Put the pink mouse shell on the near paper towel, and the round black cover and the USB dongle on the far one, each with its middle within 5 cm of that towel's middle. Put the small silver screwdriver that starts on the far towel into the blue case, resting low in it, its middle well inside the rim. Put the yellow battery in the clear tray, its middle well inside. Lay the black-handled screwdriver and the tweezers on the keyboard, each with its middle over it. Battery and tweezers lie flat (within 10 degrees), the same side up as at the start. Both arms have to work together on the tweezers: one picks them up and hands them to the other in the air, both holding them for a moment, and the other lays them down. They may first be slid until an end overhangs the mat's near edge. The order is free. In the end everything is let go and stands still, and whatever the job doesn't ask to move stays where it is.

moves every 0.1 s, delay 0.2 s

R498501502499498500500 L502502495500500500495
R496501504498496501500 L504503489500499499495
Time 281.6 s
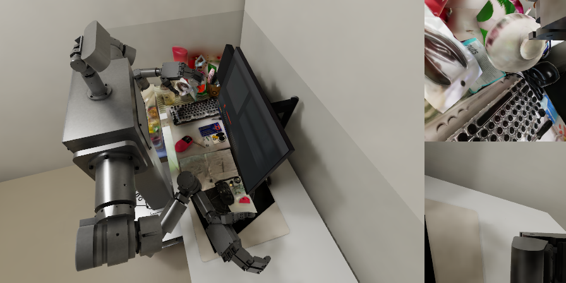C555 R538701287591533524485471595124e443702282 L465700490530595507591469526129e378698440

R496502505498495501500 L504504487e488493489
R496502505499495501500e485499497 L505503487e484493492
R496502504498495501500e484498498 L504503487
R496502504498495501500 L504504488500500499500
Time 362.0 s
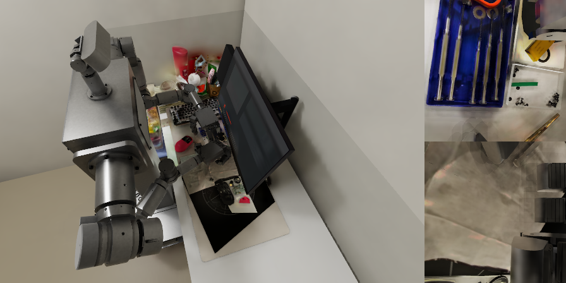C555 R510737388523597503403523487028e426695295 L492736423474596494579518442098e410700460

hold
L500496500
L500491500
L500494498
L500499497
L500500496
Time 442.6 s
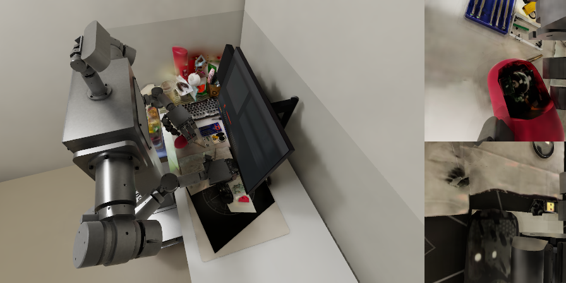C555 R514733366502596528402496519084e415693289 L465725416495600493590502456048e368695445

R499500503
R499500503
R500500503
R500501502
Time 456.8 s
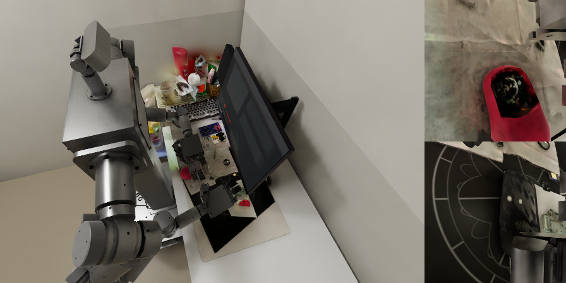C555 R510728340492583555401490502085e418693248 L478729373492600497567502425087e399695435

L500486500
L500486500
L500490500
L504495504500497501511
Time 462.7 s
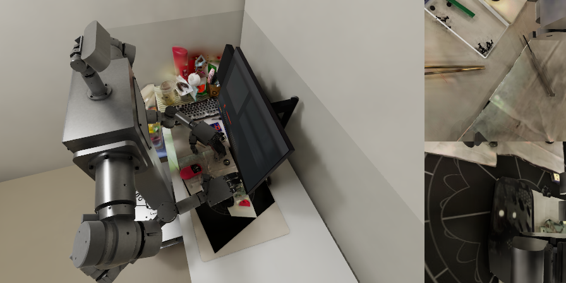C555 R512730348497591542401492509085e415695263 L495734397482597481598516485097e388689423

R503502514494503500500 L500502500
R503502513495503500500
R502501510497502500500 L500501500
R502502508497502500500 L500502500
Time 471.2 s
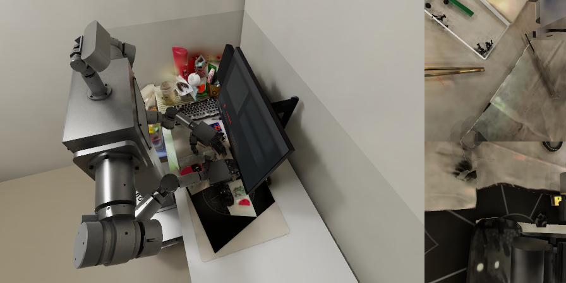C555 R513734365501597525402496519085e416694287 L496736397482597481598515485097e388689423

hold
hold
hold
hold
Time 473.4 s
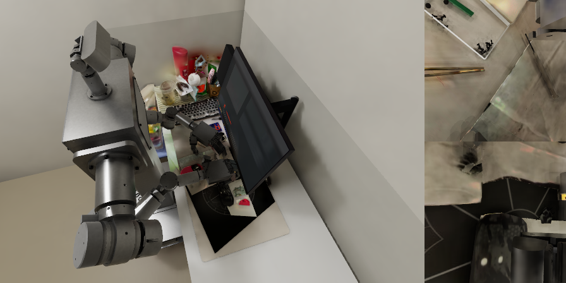C555 R513736364503599517402499519085e416694288 L496736397482597481598515485097e388689423

hold
R500498500
R499496501
R499496502
R500497501
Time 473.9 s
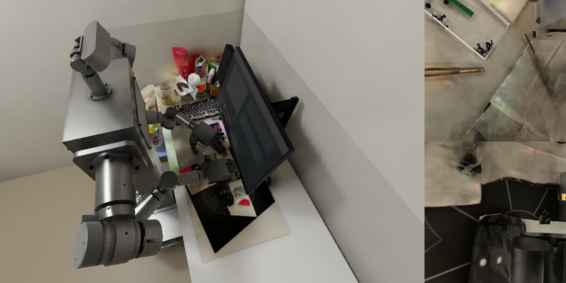C555 R513735365503599516402500519085e416693289 L496736397482597481598515485097e388689423

R500497502
R499497502
R499498501
hold
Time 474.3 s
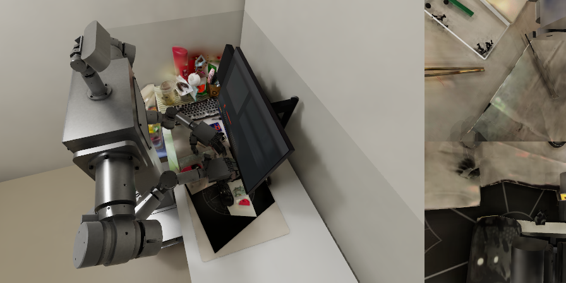C555 R513734365503599516402500519085e416693289 L496736397482597481598515485097e388689423

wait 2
R500500501
R500499502
R499499503
R499499503
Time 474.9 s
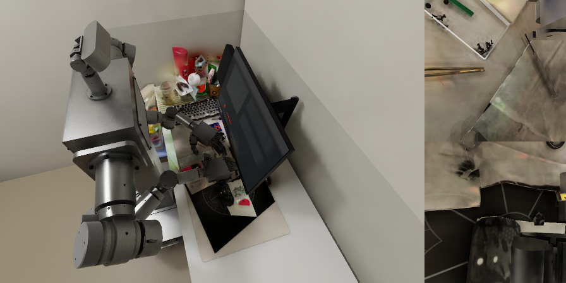C555 R513733365503599517402500519085e415693290 L496736397482597481598515485097e388689423

R499499502
R499499502
R499500502
R500500503
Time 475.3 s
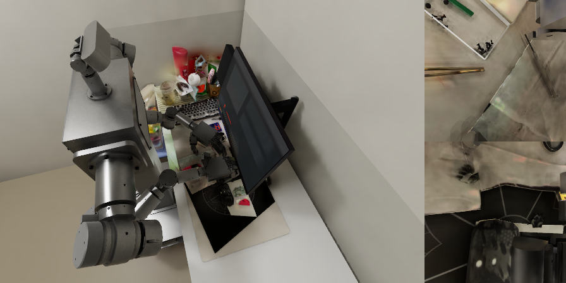C555 R513733366503599517402500519085e415693290 L496736397482597481598515485097e388689423

R499500503
R499499503
R499500502
hold
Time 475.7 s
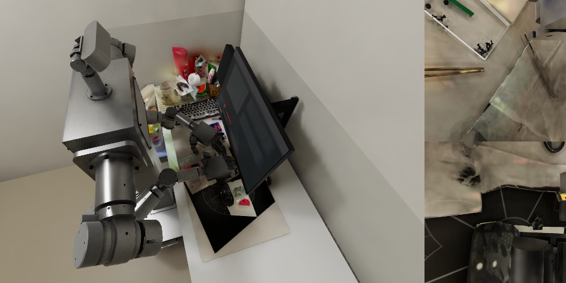C555 R512733367503599516402500520086e415693291 L496736397482597481598515485097e388689423

hold
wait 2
R500499502
R499500503
R499500503
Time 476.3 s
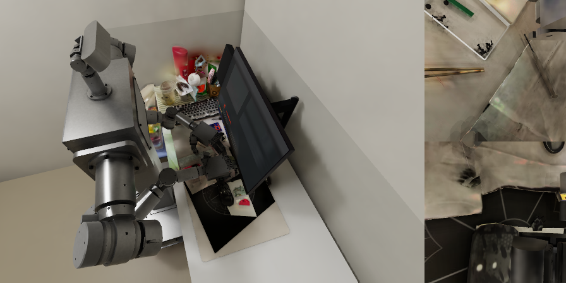C555 R512733367503599516402500520086e416692291 L496736397483597481598515485097e388689423

R500500501
R500500502
hold
R500499501
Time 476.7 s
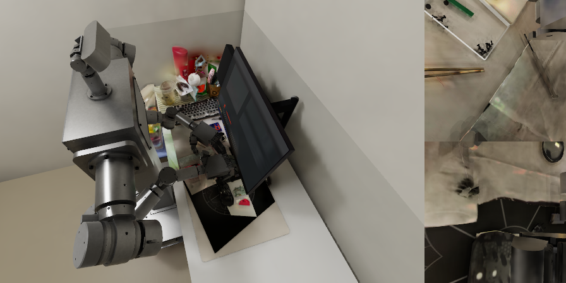C555 R511733369502598518402499519086e416692292 L496736397483597481598515485097e388689423

R500499502
hold
R500500501e504503498
R499500502e504503498
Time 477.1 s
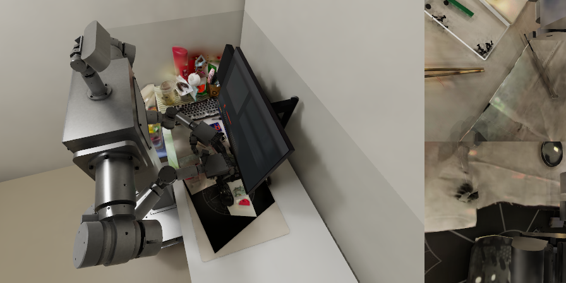C555 R511732370502598518402499519086e416692292 L496736397483597481598515485097e388689423

R500499502
hold
hold
hold
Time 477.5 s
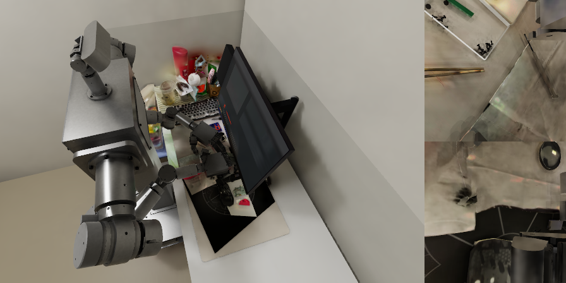C555 R511732371502598518402499519086e417693292 L496736397483597481598515485097e388689423

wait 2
R502501494
R504501488
R504501487
R504500488
R504501488
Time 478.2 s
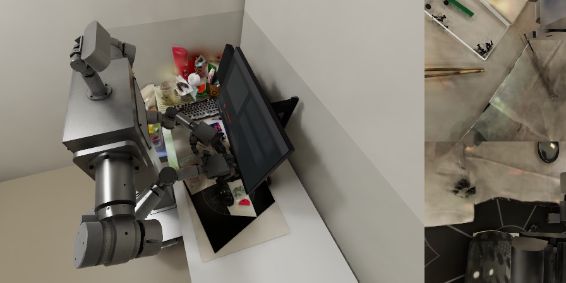C555 R512732369503598518402499519086e417693291 L496736397483597481598515485097e388689423

R504501489
R503501490
R503500490
R503500491
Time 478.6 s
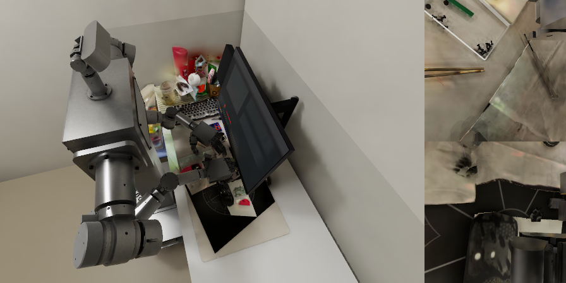C555 R514732364503598518402499519085e416694288 L496736397483597481598515485097e388689423

R502500494
R501503497
R501506498
R501506498
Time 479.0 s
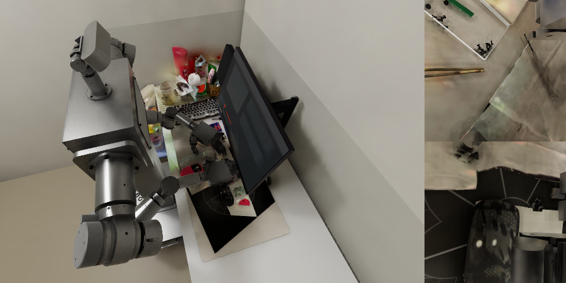C555 R515732361502598518402499519085e416694286 L496736397483597481598515485097e388689423

R500504499
R499502502
R499501504
R499501503
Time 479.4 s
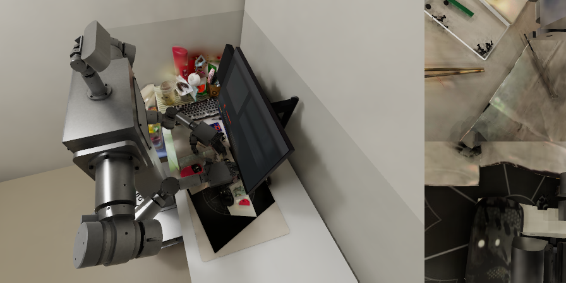C555 R514734361503598518402499519085e416694285 L496736397483597481598515485097e388689423

R499500502
R499500503
R500500503
R500500502
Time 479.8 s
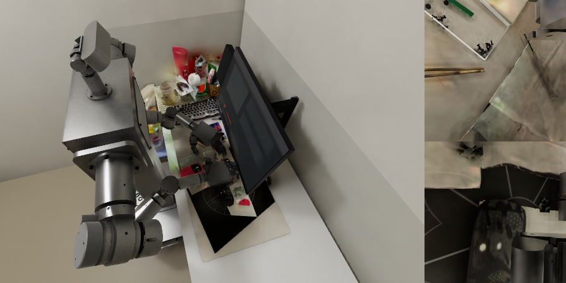C555 R514735361503598517402499519085e417694286 L496736397483597481598515485097e388689423

R499500502
R499500502
R500500502
R500500502
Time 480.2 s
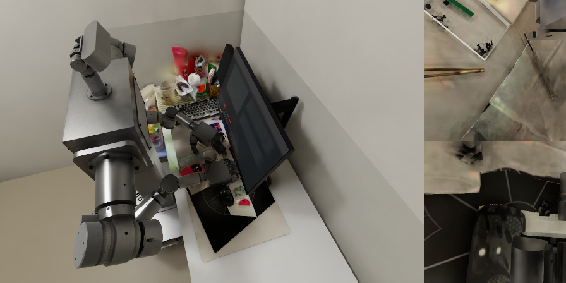C555 R514735362503598517402499519085e417694286 L496736397483597481598515485097e388689423

R499500503
hold
R500500501
R500500502
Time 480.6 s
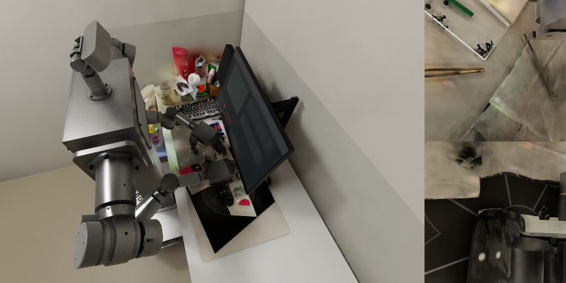C555 R514735363503598517402499519085e417694287 L496736397483597481598515485097e388689423

R499500502
R499500502
R499500502
hold
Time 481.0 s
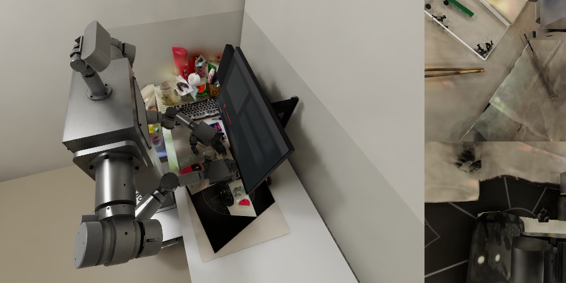C555 R513735364503598517402499519085e417694287 L496736397483597481598515485097e388689423

hold
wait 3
R501498499
R501496498
R502498494
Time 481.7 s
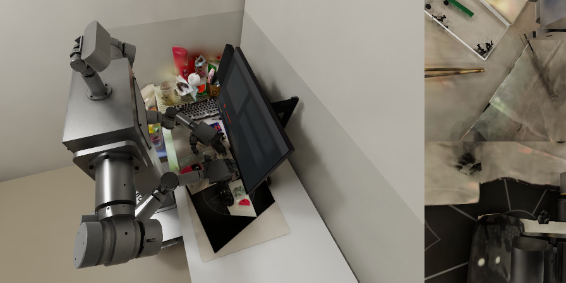C555 R513735364503598517402499519085e417694288 L496736397483597481598515485097e388689423

R502500491
R502499491
R502500492
R502500493
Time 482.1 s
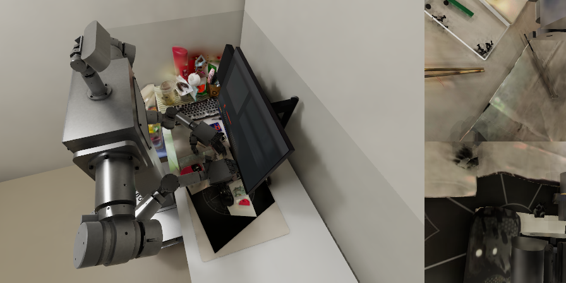C555 R514734362503598518402499519085e417694287 L496736397483597481598515485097e388689423

R501503496
R501506499
R500505500
R499501502
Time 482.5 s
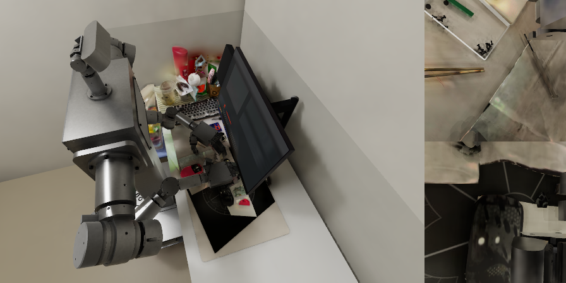C555 R515734360503598518402499519085e416694285 L496736397483597481598515485097e388689423

R499500504
R499500503
R500500503
R500500503
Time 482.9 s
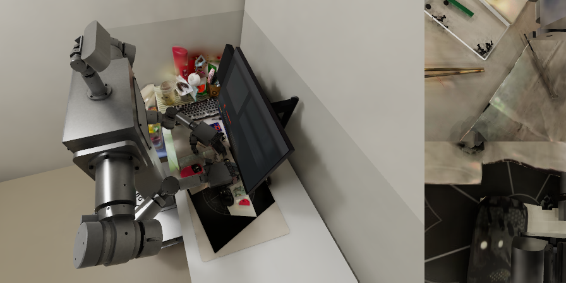C555 R514736360503598517402499519085e417695285 L496736397483597481598515485097e388689423

R499500503
R499500502
R499500502
R500500502
